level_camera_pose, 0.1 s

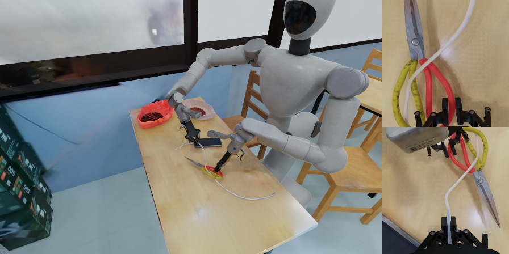R 35 710 832, 46 71 -53, -75 0 -66, 4. L 136 771 699, -41 91 -2, 59 28 75, 10. Camera 799, 0 59 81, 100 0 0
R509678458546571447425500434004 L534693425459591498559528575010

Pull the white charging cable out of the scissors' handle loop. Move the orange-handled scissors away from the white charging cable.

R508677459546571446424500435000 L533693424458591495555529578000
